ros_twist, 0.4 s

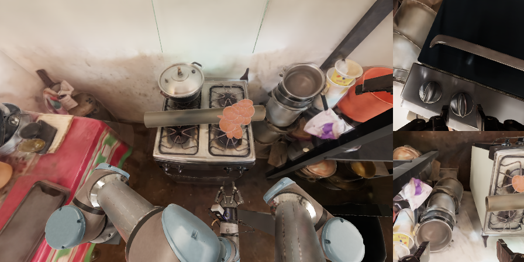R 369 -451 523, 48 1 -88, -1 100 1, 87. L 177 -140 31, 99 -6 -16, 0 95 -32, 40. Camera 76 0 861, 43 4 -90, 4 -100 -2

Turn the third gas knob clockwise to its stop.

right_twist: {linear: {x: 0.000, y: 0.000, z: 0.000}, angular: {x: 0.00, y: 0.00, z: 0.00}}
right_gripper: {position: 0.087}
left_twist: {linear: {x: 0.080, y: 0.001, z: -0.009}, angular: {x: 0.05, y: 0.01, z: -0.01}}
left_gripper: {position: 0.023}
